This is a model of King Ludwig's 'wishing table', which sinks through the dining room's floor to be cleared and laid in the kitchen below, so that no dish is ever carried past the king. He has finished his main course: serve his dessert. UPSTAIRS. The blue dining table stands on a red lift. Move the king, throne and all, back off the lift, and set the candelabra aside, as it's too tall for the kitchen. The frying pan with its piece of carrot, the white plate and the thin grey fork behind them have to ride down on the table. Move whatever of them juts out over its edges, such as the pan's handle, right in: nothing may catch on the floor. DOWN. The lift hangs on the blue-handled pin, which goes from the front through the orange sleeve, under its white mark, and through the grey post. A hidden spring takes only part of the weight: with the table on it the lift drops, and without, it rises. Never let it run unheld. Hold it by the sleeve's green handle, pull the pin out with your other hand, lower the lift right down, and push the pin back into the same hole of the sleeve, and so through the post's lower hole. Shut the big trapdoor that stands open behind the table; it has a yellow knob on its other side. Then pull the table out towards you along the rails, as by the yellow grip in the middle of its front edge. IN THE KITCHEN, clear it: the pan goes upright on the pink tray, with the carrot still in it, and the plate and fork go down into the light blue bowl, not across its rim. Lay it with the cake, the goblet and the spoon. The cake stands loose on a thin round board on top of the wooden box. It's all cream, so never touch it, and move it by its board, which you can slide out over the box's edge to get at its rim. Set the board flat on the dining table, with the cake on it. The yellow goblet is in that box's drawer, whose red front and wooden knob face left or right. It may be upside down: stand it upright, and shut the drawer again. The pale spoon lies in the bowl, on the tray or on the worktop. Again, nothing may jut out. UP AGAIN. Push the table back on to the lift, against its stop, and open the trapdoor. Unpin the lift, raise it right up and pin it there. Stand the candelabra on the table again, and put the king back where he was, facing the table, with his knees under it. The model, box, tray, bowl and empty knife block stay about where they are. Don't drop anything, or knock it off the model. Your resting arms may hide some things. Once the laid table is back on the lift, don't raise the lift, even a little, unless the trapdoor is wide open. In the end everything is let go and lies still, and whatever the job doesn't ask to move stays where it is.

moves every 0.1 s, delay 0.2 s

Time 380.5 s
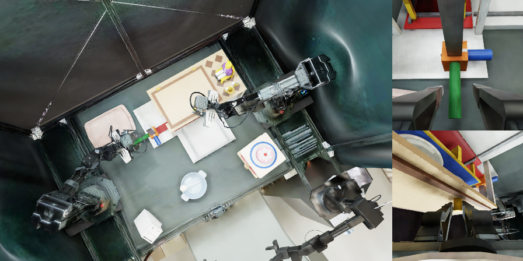C582 R497819320426566512484500401014 L435847291561571535451499587035

R501502500500500499519
R501501500500500499519
R500500502500501500513
R500500503
R499500503
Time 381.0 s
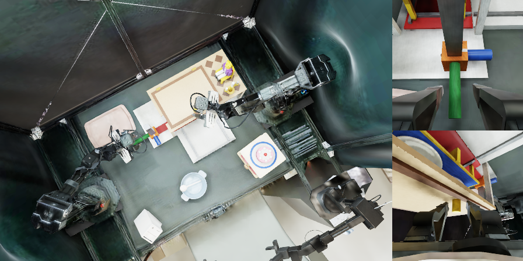C582 R497819319427567512485501401030 L435847291561571535451499587035

R499500502
R499501502
R506491501
R513482500
R522479489497502500500
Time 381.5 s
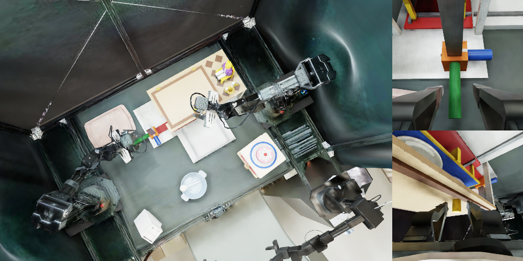C582 R497819320427567512484501401032 L435847291561571535451499587035

R527478479494505500500
R521483480495504500500
R517496478495507500500
R515507476495512499500
R515512473496512498500
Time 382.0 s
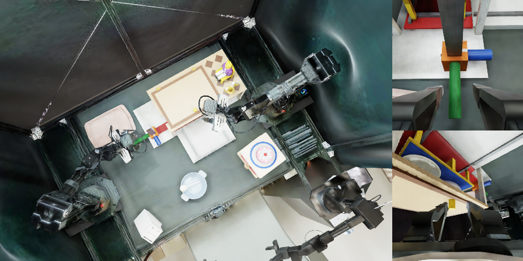C582 R507815314430570514479498402032 L435847291561571535451499587035

R508518481500514498500
R501523490503518499500
R495526498506520500500
R492524501507520502500
R489523504508520503500
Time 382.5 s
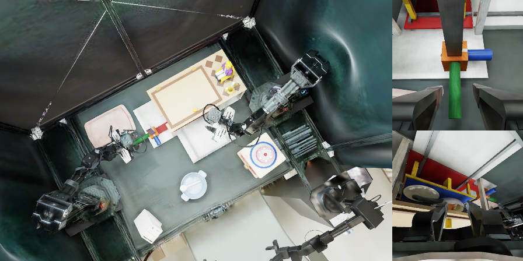C582 R512824307437573525458496409032 L435847291561571535451499587035

R488522505509520504500
R487521506509520507500
R487521506509519508500
R487521506510518510500
R487521506510517511500
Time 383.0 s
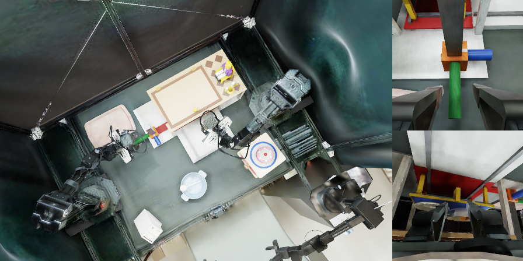C582 R509838310449566555429504429032 L435847291561571535451499587035

R488516505510515512500
R490511505509513512500
R488505509506507508500
R487502511503503505500
R487500513500501503500
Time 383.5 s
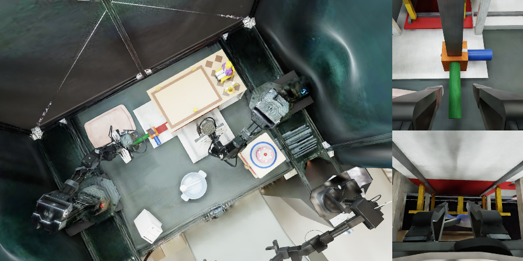C582 R505847313456551574415502448032 L435847291561571535451499587035

R490498512
R491497511
R494496510
R495496512
R495496512
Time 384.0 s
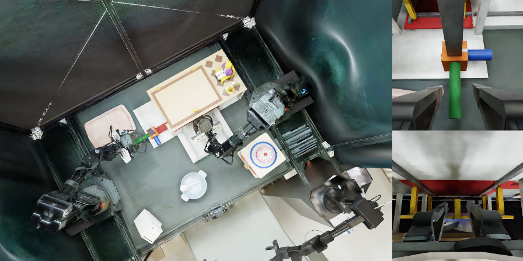C582 R501849316455548576414500449032 L435847291561571535451499587035

R495496512
R495496512
R497495509
R498495507
R499495505
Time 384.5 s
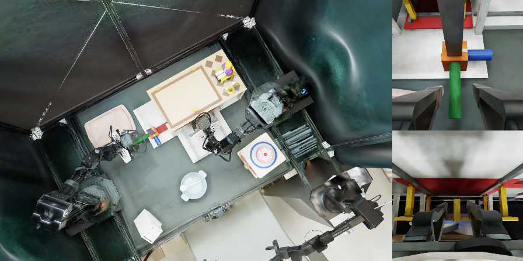C582 R499850319455548576414500449032 L435847291561571535451499587035

R499495504
R500495505
R500495505
R500495504
R499495502
R499495500
R499497500
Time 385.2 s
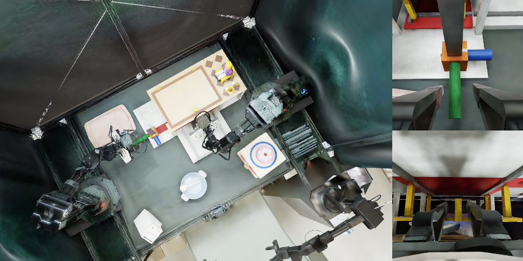C582 R499850321456547576414500450032 L435847291561571535451499587035

hold
hold
hold
R500499500500502500484
R500499500500504500484
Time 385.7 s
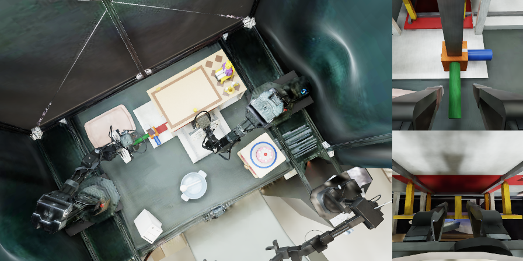C582 R499849321456547576414499450032 L435847291561571535451499587035

R499499499500503500481
R498500498500502500490
R498502499
R498502499
R498502499
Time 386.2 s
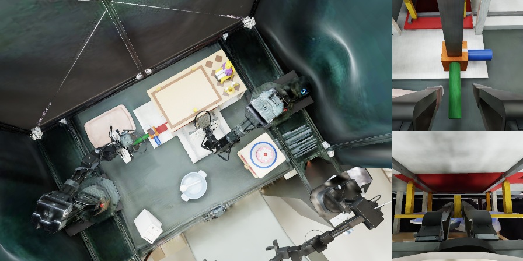C582 R499848321458547577412499453012 L435847291561571535451499587035

R499502499
hold
R503502493
R507501487
R512501480
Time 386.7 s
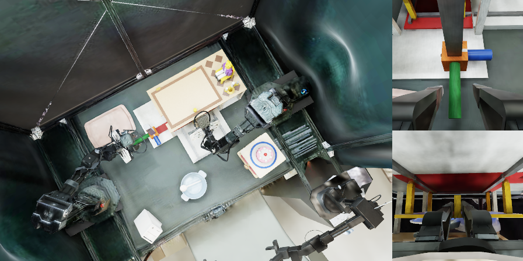C582 R499848321458547578412499453012 L435847291561571535451499587035

R516501473
R517501470
R518500469
R518500469
R519500468
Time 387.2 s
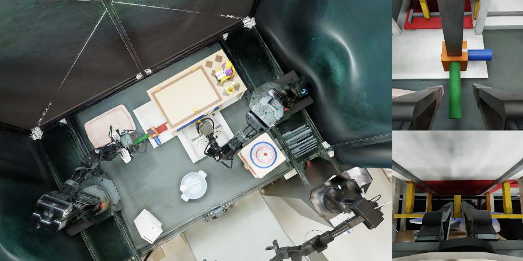C582 R504849313459547578411500454012 L435847291561571535451499587035

R519500468
R519500468
R519500469
R518500469
R519500469
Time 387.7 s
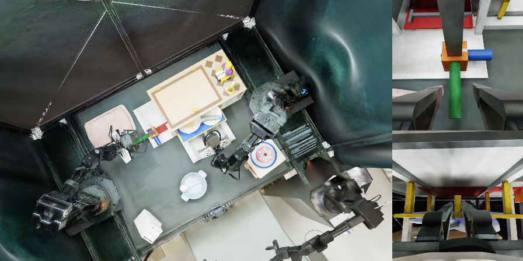C582 R511849300459547578411500454012 L435847291561571535451499587035

R518500470
R514500478
R512500482
R510500483
R510500483
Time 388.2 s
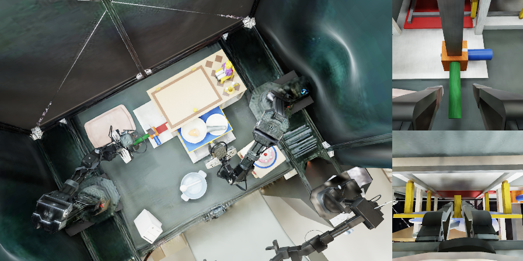C582 R517848289459547578411500454012 L435847291561571535451499587035

R510500485
R508500490
R507500491
R507500491
R508500490
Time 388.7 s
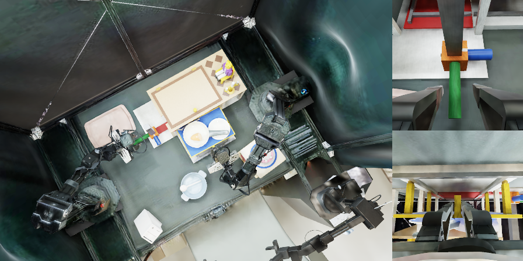C582 R519849285459547578411500454012 L435847291561571535451499587035

R508500489
R508500490
R506500493
R505500495
R504500496
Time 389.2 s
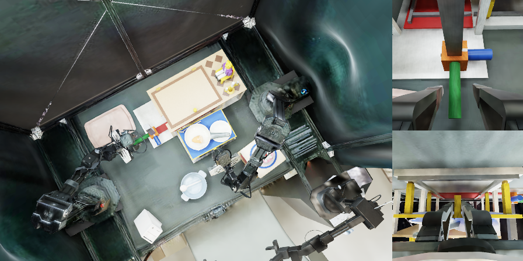C582 R521849282459547578411500454012 L435847291561571535451499587035

R504499497
R503500497
R502500499
hold
hold
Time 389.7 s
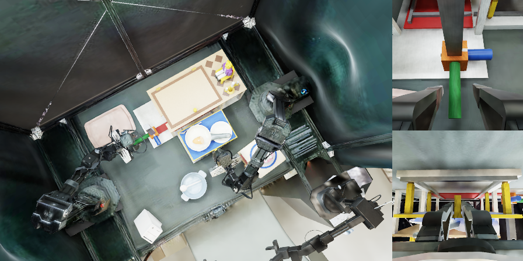C582 R521849281459547578412500453012 L435847291561571535451499587035

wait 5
L509498493500500501513
L517496485500500500513
R500500500500500500517 L529492478501501500507
R500500500500499500517 L533491474
R500499500500499500512 L533492474
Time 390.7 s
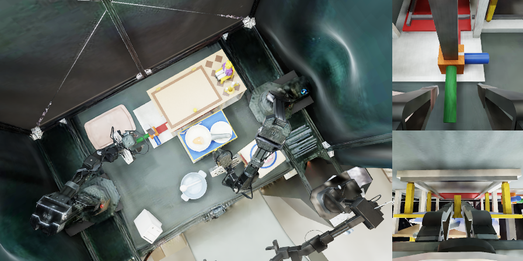C582 R522849281459547578412500453012 L437846290561571536450498587047

R501496496 L534490479500503500500
R505494491 L537488485501505499500
R508492486 L541484490503506498500
R505493488 L529488495503504499500
R509489484500498500500 L530487498501506499500
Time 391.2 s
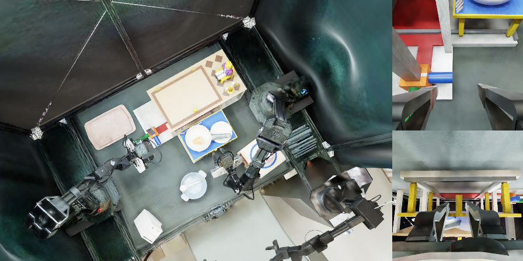C582 R523848279458547578412500453028 L453842280563570534452500588047

R514485480500496500500 L534485501500509498500
R520482475501494500500 L541482501499512498500
R515485480500495500500 L531487499500510498500
R515482482499494501500 L531487500500509499500
R517479481499492501500 L535484503501509498500
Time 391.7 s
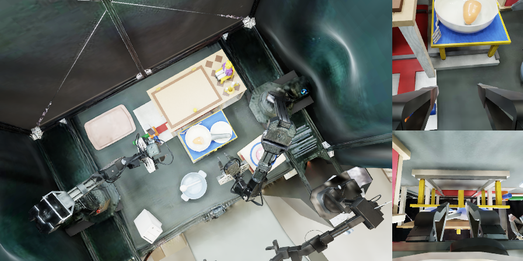C582 R529843272455546576414501448028 L466836279568568527461502592047

R521475478498490500500 L542480504501510498500
R516480482498492501500 L531485502501507498500
R511484487498495501500 L532485503502507498500
R507485489499496501500 L535484504502507499500
R508484488498495501500 L542480504502509498500
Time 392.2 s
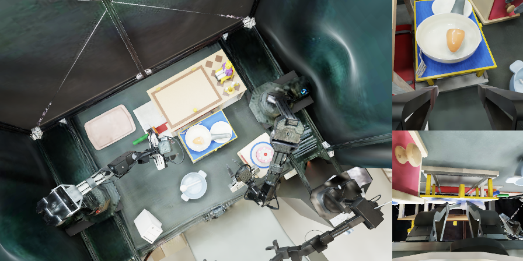C582 R538837265447546571421501439028 L479831280572567519472504596047

R507487490498496501500 L531484502502507499500
R503490493498498501500 L532485503502506499500
R499493497 L536485505502507499500
R498495498 L543483506502508499500
R497495498 L532486504502506499500
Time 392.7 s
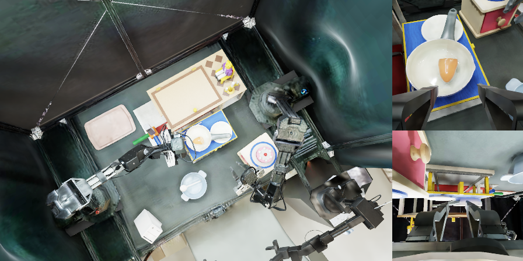C582 R541834262443546568423500436028 L491827281573567513479503598047

R497495498 L532490507502505500500
R498495498 L537491510502505500500
R498496499 L543492512503505501500
R498498499 L532493507503504501500
L529496509503503501500
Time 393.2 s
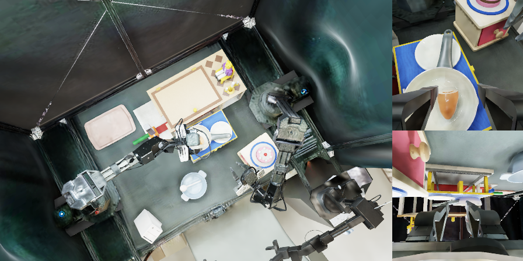C582 R541833261443547568423500436028 L507824286573568507488503599047

L528499511502503501500
L528499512502502500500
L525497510502502500500
L521494507503502499500
L518493505503502499500
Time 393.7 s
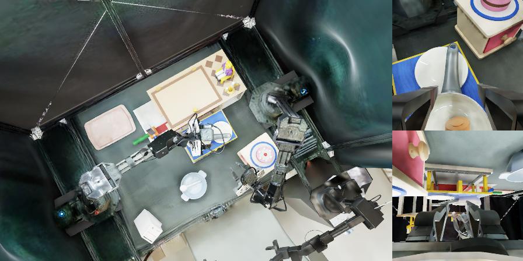C582 R540832261443547567424499436028 L518828290570571505491502600047

L516493504503501499500
L514492503
L513491503502501498500
L513490502502501498500
L512490503
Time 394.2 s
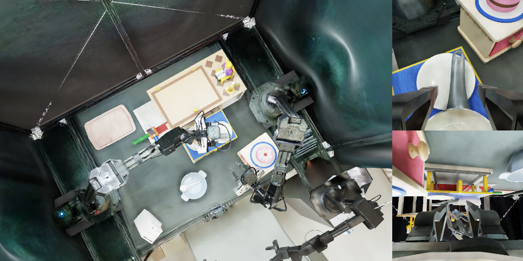C582 R540832261443547567424499436028 L523830293569572505493501600047

L512489502503501498500
L510488501503501498500
L507488499
L506487499
L506487498
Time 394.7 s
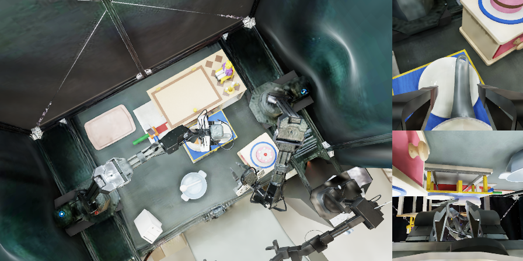C582 R540832261443547567424499436028 L526831295568573505493500600047

L505487499
L505488498
L504488499
L503490500
L502491501
L501492501
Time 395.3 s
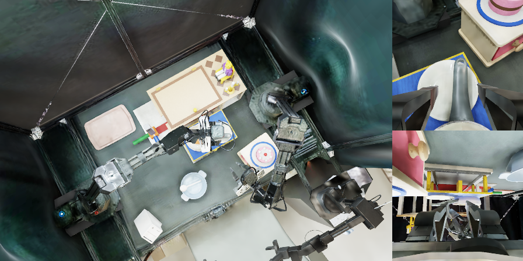C582 R540832261443547567424499436028 L527830294569572505494499600047

L500494501
L500496500
L500497500
hold
hold
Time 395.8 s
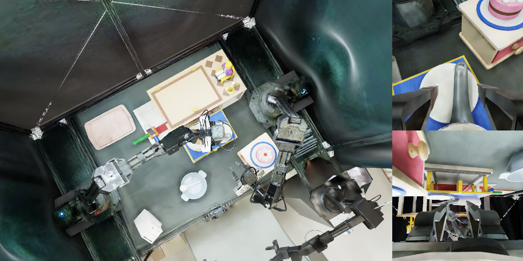C582 R540832261443547567423499436028 L527829294570571506493498600047

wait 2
L500509498
L500518495499501500500
L499519495
L499523495
L498526497
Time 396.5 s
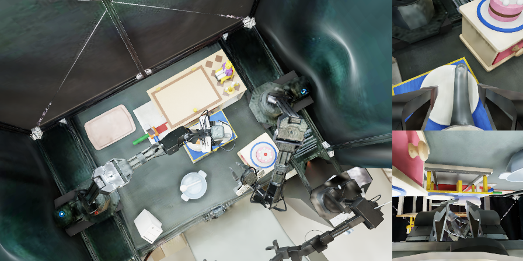C582 R540832261443547567423499436028 L528829294571570506493498600047

L497528497
L497528497498500503500
L497528497498500503500
L497525497498501503476
L497522496498501503476
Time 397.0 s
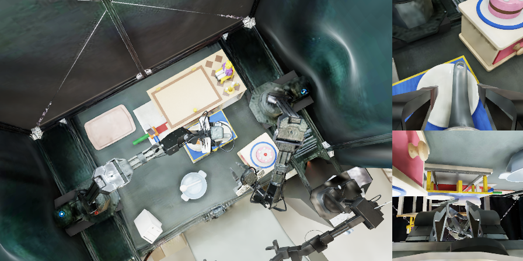C582 R540832261443547567423499436028 L528832294572569507493498600047

L497520497498501504486
L497520497498500504500
L497519497498500504500
L497517497498501503500
L497514498
